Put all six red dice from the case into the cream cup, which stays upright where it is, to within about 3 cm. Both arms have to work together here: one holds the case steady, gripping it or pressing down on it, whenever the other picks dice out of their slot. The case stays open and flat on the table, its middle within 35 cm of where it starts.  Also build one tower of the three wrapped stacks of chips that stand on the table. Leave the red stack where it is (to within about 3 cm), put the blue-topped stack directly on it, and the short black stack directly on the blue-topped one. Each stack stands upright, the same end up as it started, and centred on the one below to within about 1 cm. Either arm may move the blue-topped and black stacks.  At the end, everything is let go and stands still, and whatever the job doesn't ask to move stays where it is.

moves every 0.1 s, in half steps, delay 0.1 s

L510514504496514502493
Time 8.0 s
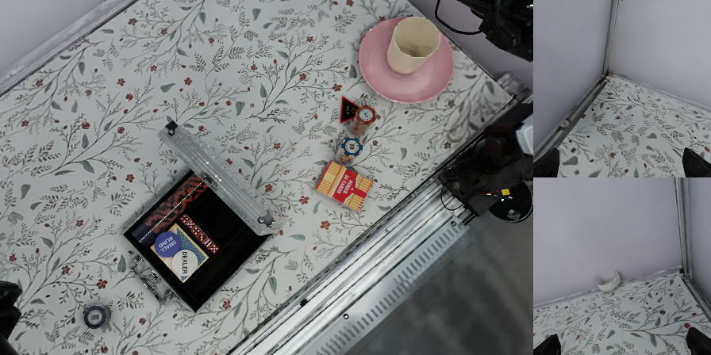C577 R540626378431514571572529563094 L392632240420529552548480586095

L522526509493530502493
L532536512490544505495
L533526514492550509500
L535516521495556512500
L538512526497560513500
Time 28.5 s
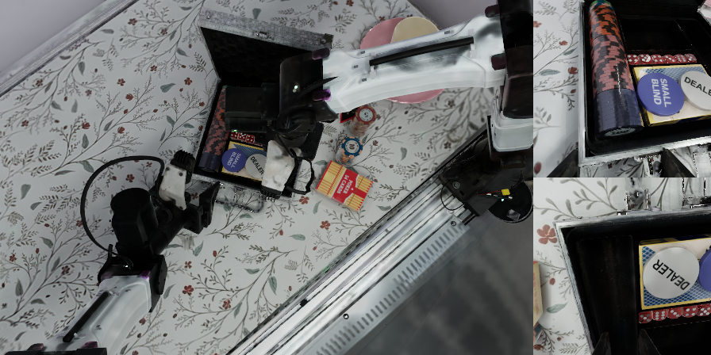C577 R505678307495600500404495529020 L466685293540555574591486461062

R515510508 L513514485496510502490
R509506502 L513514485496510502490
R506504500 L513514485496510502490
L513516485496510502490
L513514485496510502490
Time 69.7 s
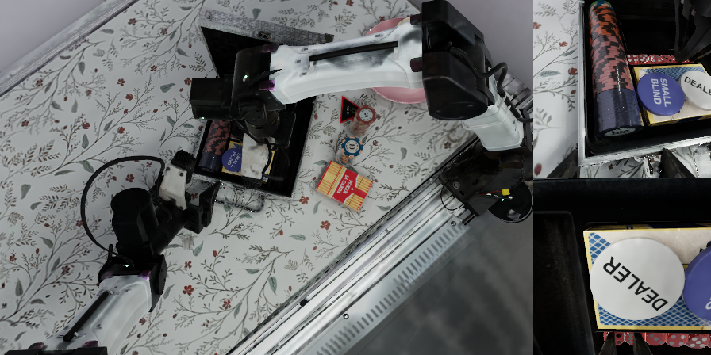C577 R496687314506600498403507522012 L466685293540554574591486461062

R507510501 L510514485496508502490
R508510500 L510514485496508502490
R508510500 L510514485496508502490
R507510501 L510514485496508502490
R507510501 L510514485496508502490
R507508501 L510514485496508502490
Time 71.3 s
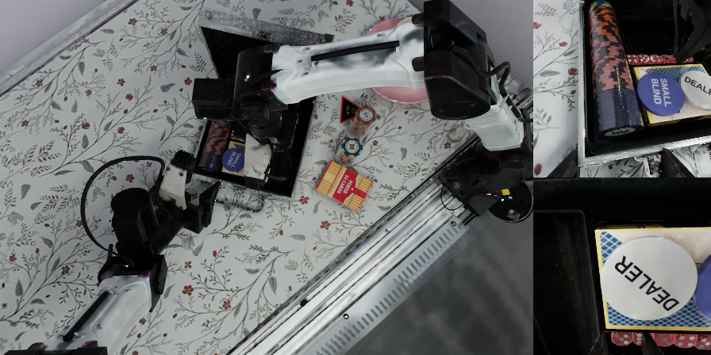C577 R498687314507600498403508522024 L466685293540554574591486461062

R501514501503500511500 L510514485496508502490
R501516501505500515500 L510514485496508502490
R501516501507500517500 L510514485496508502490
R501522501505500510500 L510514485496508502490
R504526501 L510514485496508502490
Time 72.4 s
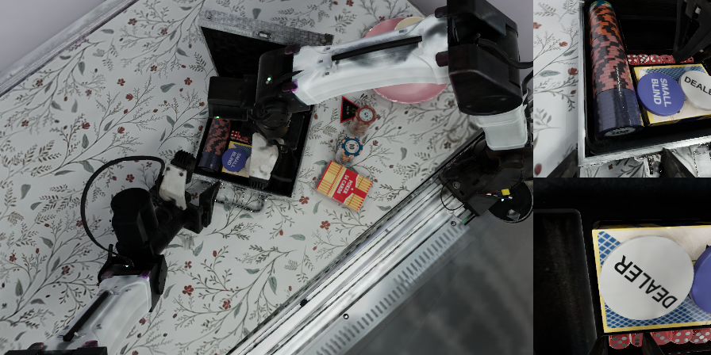C577 R497687314495600499403496522024 L466685293540554574591486461062

R507530501502500494488 L510514485496508502490
R508530500502500494491 L510514485496508502490
R507530501504500493500 L510514485496508502490
R506530500504500496500 L510514485496508502490
R506530500504500496500 L510514485496508502490
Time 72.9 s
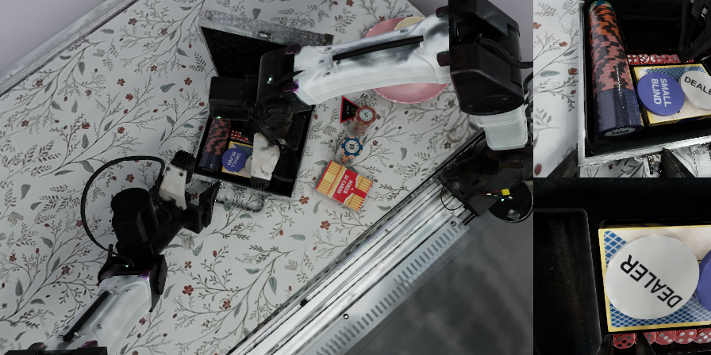C577 R498687314496600499403496522015 L466685293540554574591486461062

R504530501504500496500 L510514485496508502490
R506530500502500494500 L510514485496508502490
R506530500502500494500 L510514485496508502490
R506530500502500494500 L510514485496508502490
R504530501502500494500 L510514485496508502490
R504530501502500494500 L510514485496508502490
R504530501504500496500 L510514485496508502490
R504530501504500496500 L510514485496508502490
R504530501505500494500 L510514485496508502490
R504530501504500493500 L510514485496508502490
R506530500502500494500 L510514485496508502490
R503518500502500494500 L510514485496508502490
R500508500 L510514485496508502490
R499502501504500496500 L510514485496508502490
R499496501 L510514485496508502490
R499486501 L510514485496508502490
R497474500 L510514485496508502490
R497464500 L510514485496508502490
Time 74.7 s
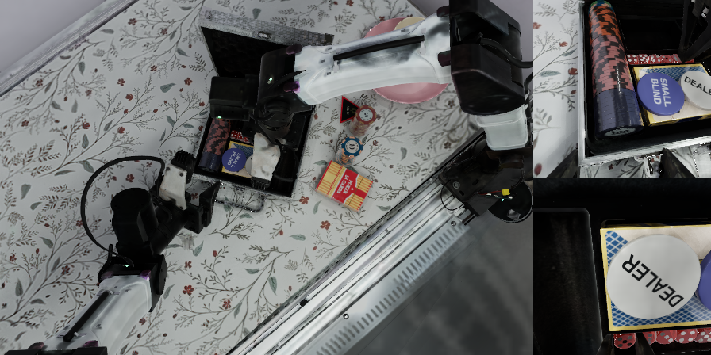C577 R498687314496600498403497522014 L466685293540554574591486461062

R496454499 L510514485496508502490
R492452500 L510514485496508502490
R490454499 L510514485496508502490
R477462501503500500500 L510514485496508502490
R465468503 L510514485496508502490
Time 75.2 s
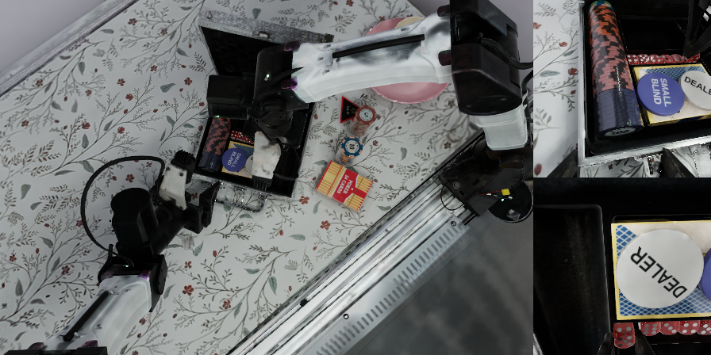C577 R499685314500600499403500522014 L466685293540554574591486461062

R461476505503500500500 L510514485496508502490
R461480505 L510514485496508502490
R466476505 L510514485496508502490
R466474505502500510500 L510514485496508502490
R465474503503500511500 L510514485496508502490
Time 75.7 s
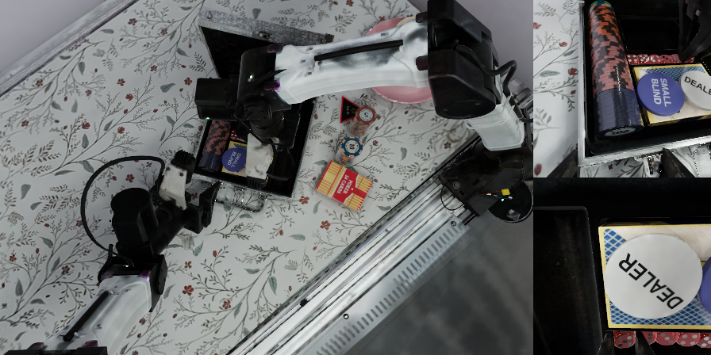C577 R498687314507600498403507522014 L466685293540554574591486461062

R465476503502500513500 L510514485496508502490
R466476505504500514500 L510514485496508502490
R463476505504500514510 L510514485496508502490
R465476503504500514510 L510514485496508502490
R463476505504500514508 L510514485496508502490
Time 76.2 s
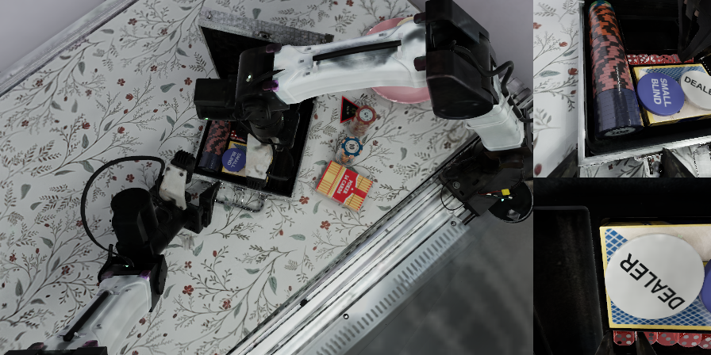C577 R498687314507600498403508522019 L466685293540554574591486461062

R466478505504500514500 L510514485496508502490
R469478505502500513500 L510514485496508502490
R476480503503500511500 L510514485496508502490
R485488502502500507500 L510514485496508502490
R492496500 L510514485496508502490
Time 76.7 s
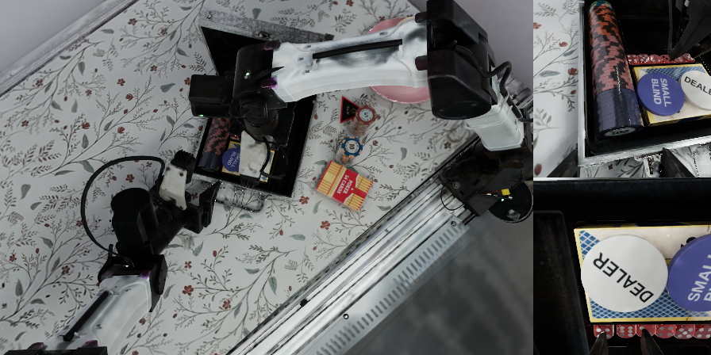C577 R494685314503600499403503522024 L466685293540554574591486461062

R496500499 L510514485496508502490
R499504499 L510514485496508502490
R499504499 L510514485496508502490
R501504499 L510514485496508502490
R504504498 L510514485496508502490
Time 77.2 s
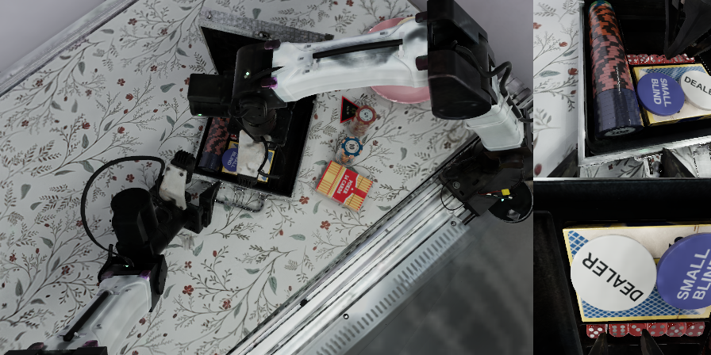C577 R493685315501600500403501522024 L466685293540554574591486461062

R504504498 L510514485496508502490
R504504498 L510514485496508502490
R505504497 L510514485496508502490
R505504497 L510514485496508502490
R505504497 L510514485496508502490
R505504497 L510514485496508502490
R507504498 L510514485496508502490
R507504498 L510514485496508502490
R506504500 L510514485496508502490
R504502498 L510514485496508502490
L510514485496508502490
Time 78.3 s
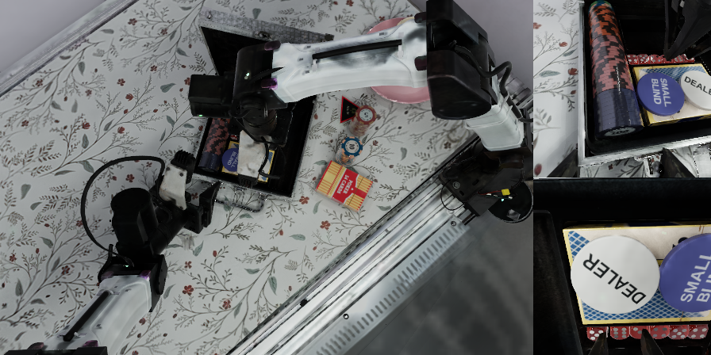C577 R493685315501600500403501522024 L466685293540554574591486461062

L510514485496508502490
R501492499 L510514485496508502490
R500484497500500503500 L510514485496508502490
R500476497 L510514485496508502490
R500468497502500504500 L510514485496508502490
R512466495 L510514485496508502490
R524462492 L510514485496508502490
R524464494501502501500 L510514485496508502490
R519466493 L510514485496508502490
R515474492502502507500 L510514485496508502490
R521480489 L510514485496508502490
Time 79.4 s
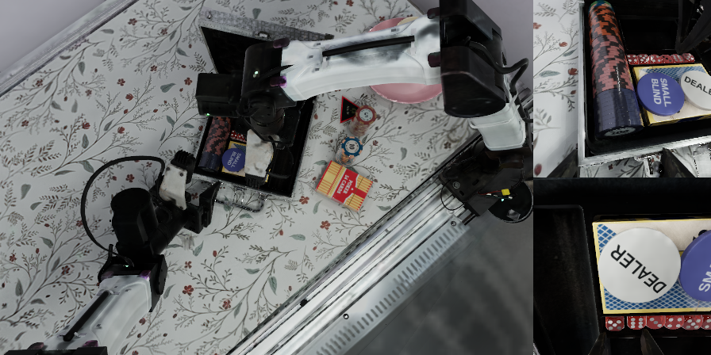C577 R498684314503600500403503523024 L466685293540554574591487461062

R514478491502500507500 L510514485496508502490
R502478491502500513496 L510514485496508502490
R501482493502500513500 L510514485496508502490
R505486494502500513500 L510514485496508502490
R498484493502500513500 L510514485496508502490
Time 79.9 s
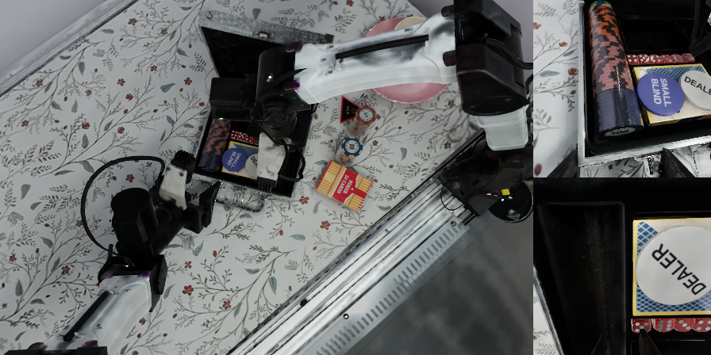C577 R503685313503600500403503523020 L466685293540554574591487461062

R493482496501500511500 L510514485496508502490
R488478495502502510500 L510514485496508502490
R487478497502502510500 L510514485496508502490
R490478496502502507500 L510514485496508502490
R490478496502500507500 L510514485496508502490
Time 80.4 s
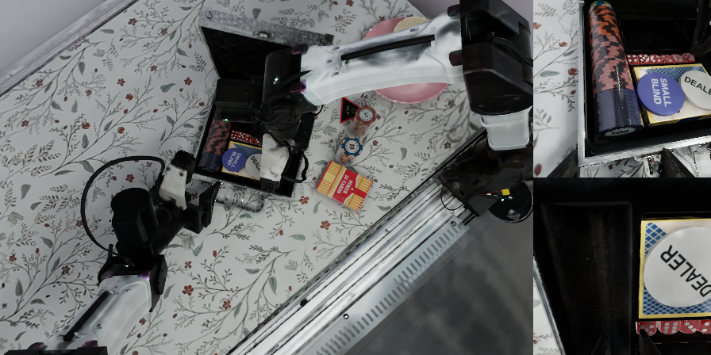C577 R503685313501600500403501523020 L466685293540554574591487461062

R493480496502500507500 L510514485494508500490
R494484498 L510514485496508502490
R496490499 L510514485494508500490
L510514485496508502490
R501504501 L510514485496508502490
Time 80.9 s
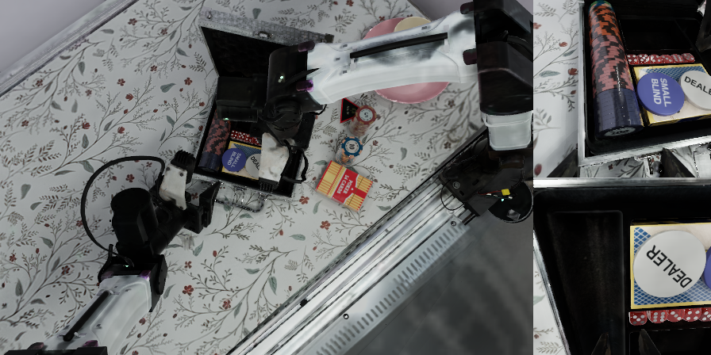C577 R502682312497600500403497523020 L466685293540554574591487461062

R501506501 L510514485496508502490
R501506501 L510514485496508502490
R501506501 L510514485494508500490
R501506501 L510514485496508502490
R503506500 L510514485496508502490
R503506500 L510514485494508500490
R503506500 L510514485496508502490
R503506500 L510514485496508502490
R503510503 L510514485494508500490
R502516504 L510514485494508500490
R502522507 L510514485496508502490
R499524507 L510514485494508500490
R499524507 L510514485494508500490
R499522504 L510514485494508500490
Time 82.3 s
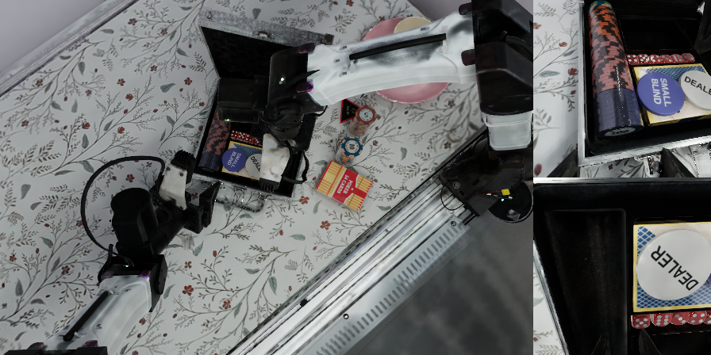C577 R502683312497600501403497523020 L466685293540554574591487461062

R500524503 L510514485494508500490
R503528503 L510514485494508500490
R503530503 L510514485496508502490
R503532503 L510514485494508500490
R501528501 L510514485494508500490
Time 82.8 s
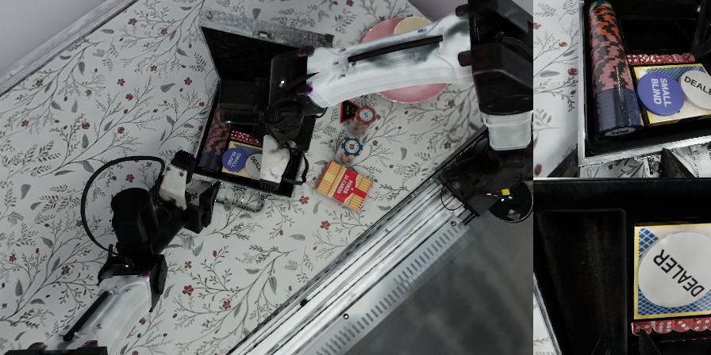C577 R502685312497600501403497523020 L466685293540554574591487461062

R501522501 L510514485494508500490
R500518503 L510514485494508500490
R502516504 L510514485496508502490
R502514504 L510514485494508500490
R503514503 L510514485494508500490
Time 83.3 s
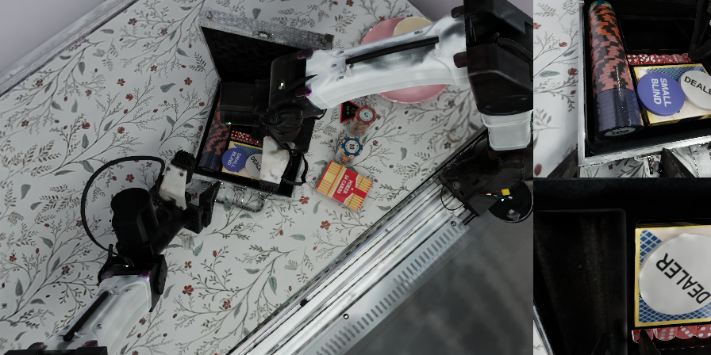C577 R502686312497600501403497523020 L466685293540554574591487461062

R503514503 L510514485494508500490
R503510503 L510514485494508500490
R503510503 L510514485494508500490
R501508501 L510514485494508500490
R503508503 L510514485494508500490
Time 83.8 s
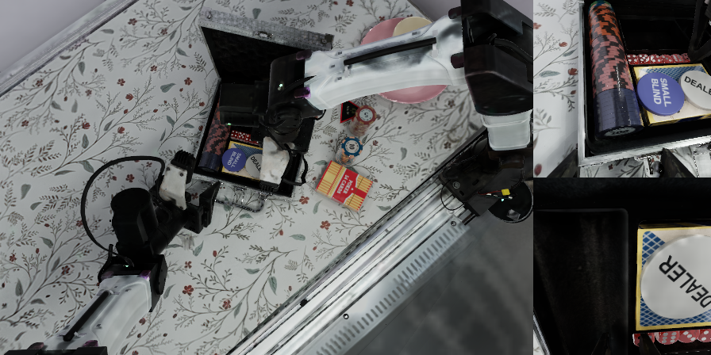C577 R502687312497600501403497523020 L466685293540554574591487460062

R503508503 L510514485494508500490
R501508501 L510514485494508500490
R501508501 L510514485494508500490
R501508501 L510514485494508500490
R501508501 L510514485494508500490
R501508501 L510514485494508500490
R501508501 L510514485494506500490
R508508500499500499528 L510514485494508500490
R515508498499500499528 L510514485494508500490
R515508498500500503520 L510514485494508500490
R510510498500502508500 L510514485494506500490
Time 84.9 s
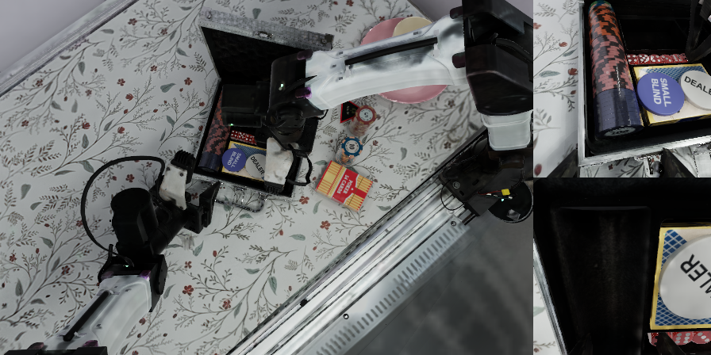C577 R505687312500600500402500522047 L466685293540554574591487460062

R506508500500502506500 L510514485494508500490
R506508500 L510514485494508500490
R503494500 L510514485494508500490
R501480501500502494500 L510514485494508500490
R499468501501502493500 L510514485494508500490
R493454502501502493500 L510514485494506500490
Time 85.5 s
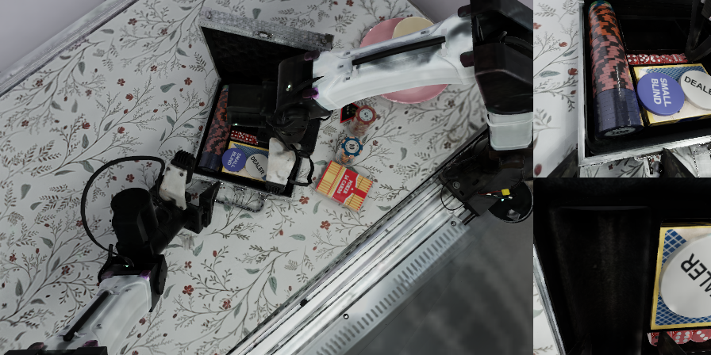C577 R505687312497600500402497522048 L466685293540554574591487460062

R483454504 L510514485494506500490
R473452506 L510514485494508500490
R476456506501502501500 L510514485494508500490
R478462507500502497500 L510514485494508500490
R479466508 L510514485494508500490
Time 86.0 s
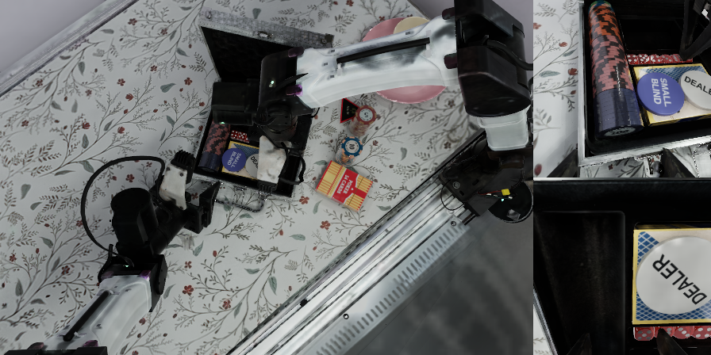C577 R502685312502600500402502522048 L466685293540554574591487460062

R479468508500502494500 L510514485494508500490
R483468507 L510514485494508500490
R485468505501500496463 L510514485494508500490
R486470504501500496463 L510514485494506500490
R485470505500500494475 L510514485494508500490
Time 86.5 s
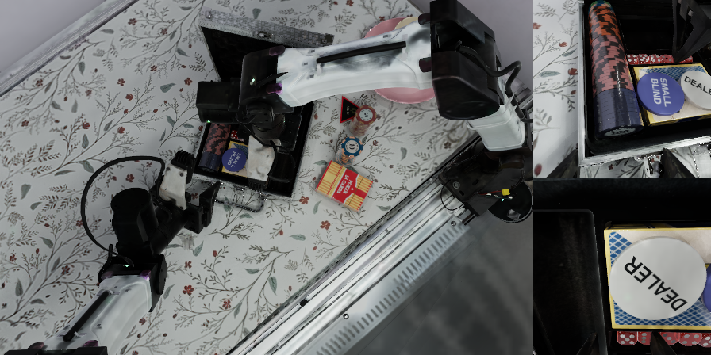C577 R499686313509600500403508522025 L466685293540554574591487460062

R476470506 L510514485494508500490
R475470507500500508500 L510514485494506500490
R473470506502502513500 L510514485494506500490
R473470506502502513500 L510514485494506500490
R472470507502502515500 L510514485494506500490
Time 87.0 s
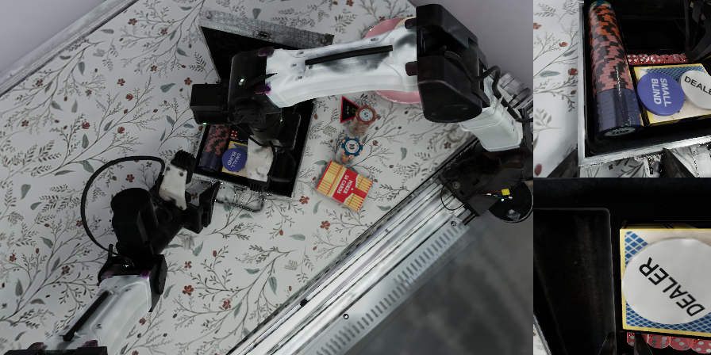C577 R500687313515599499404515522012 L466685293540554574591487460062

R472470507502502515500 L510514485494506500490
R473470506502502515500 L509514487494506500490
R476470506502502513500 L509514487494506500490
R475472504502502513500 L510514485494506500490
R476474506502502513500 L510514485494506500490
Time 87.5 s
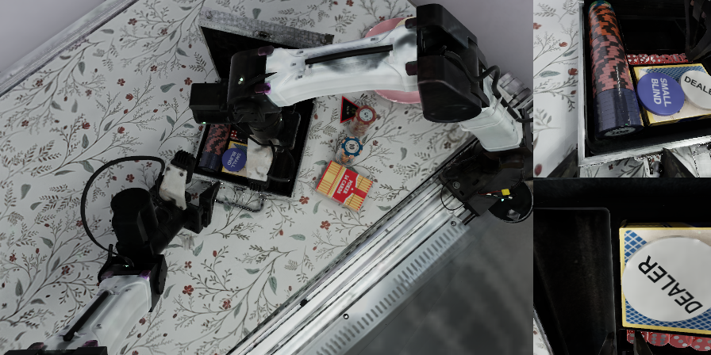C577 R499685313513599499403513522012 L466685293540554574591487460062

R500486500 L509514487494506500490
R521496495498500493500 L510514485494506500490
R525496493498500493500 L509514487494506500490
R525498493498500493500 L509514487494506500490
R525500493500500492500 L509514487494506500490
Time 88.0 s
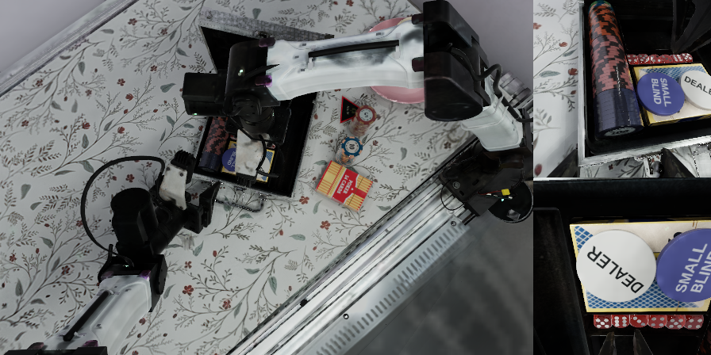C577 R494683315505600500403505523012 L466685293540554574591487460062

R518504495500500492500 L509514487494506500490
R511508494498500493500 L509514487494506500490
R507510495 L509514487494506500490
R503510497 L509514487494506500490
R501510496 L510514485494506500490
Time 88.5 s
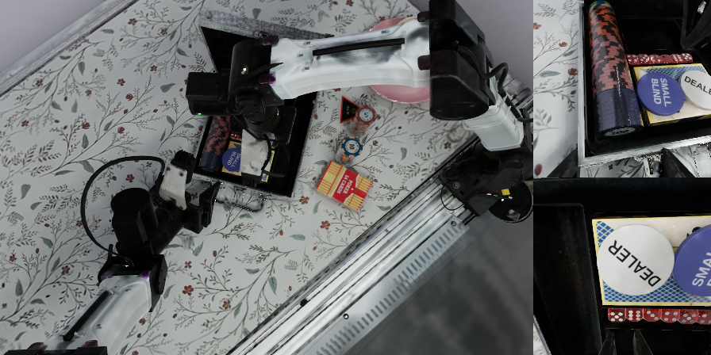C577 R496682315508600500403507523012 L466685293540554574591487460062

R500508497 L509514487494506500490
R500508497 L509514487494506500490
R501508499 L509514487494506500490
R501508499 L510514485494506500490
R500508497 L509514487494506500490
R500508497 L509514487494506500490
R500508497 L509514487494506500490
R500508500 L510514485494506500490
R500506500 L509514487494506500490
L509514487494506500490
L509514487494506500490
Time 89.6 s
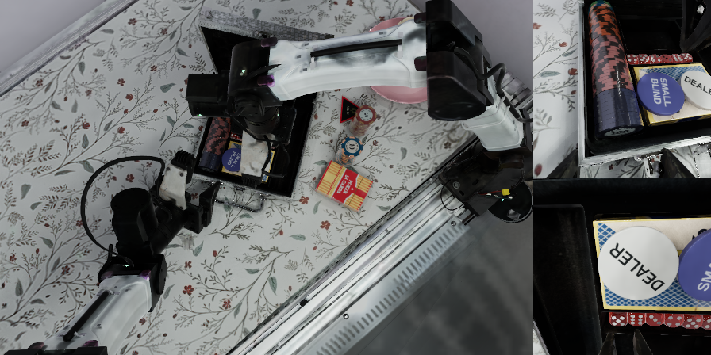C577 R497683314509600500403509523012 L466685293540554574591487460062

L510514485494506500490
L509514487494506500490
R501506499 L509514487494506500490
R503510497 L510514485494506500490
R505516494 L509514487494506500490
R501514493 L509514487494506500490
R497508495 L509514487494506500490
R491500495502500507500 L509514487494506500490
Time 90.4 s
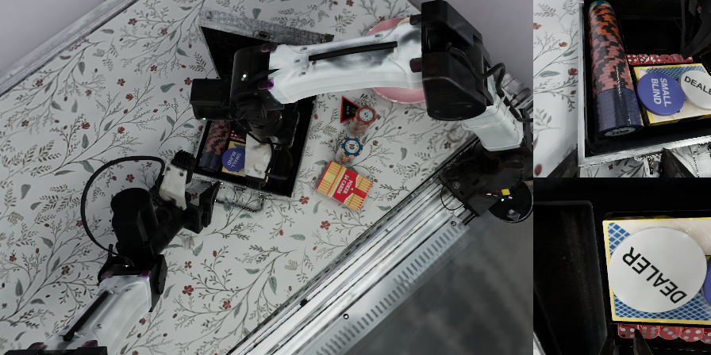C577 R499686314511599499403511523012 L466685293540554574591487460062

R491500498502500507500 L509514487494506500490
R493500499503500505500 L509514487494506500490
R494504500 L509514487494506500490
R494508500 L510514485494506500490
R496512499 L509514487494506500490
